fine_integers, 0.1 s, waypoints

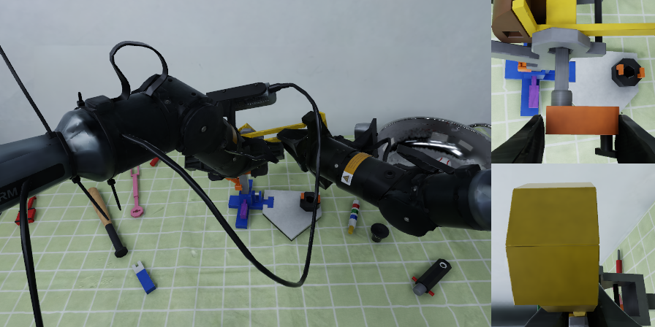R 411 -39 208, 78 60 -20, -5 -25 -97, 9. L 360 32 193, 47 -25 -85, -12 -97 22, 41. Camera 13 14 547, 71 4 -70, 0 -100 -7
41065,-3902,20750,-17102,6681,-7741,871,36038,3193,19300,27991,-858,7253,4062

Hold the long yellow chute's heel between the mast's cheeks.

41073,-3911,20756,-17046,6654,-7692,0,36169,3327,19196,28108,-1006,7172,0
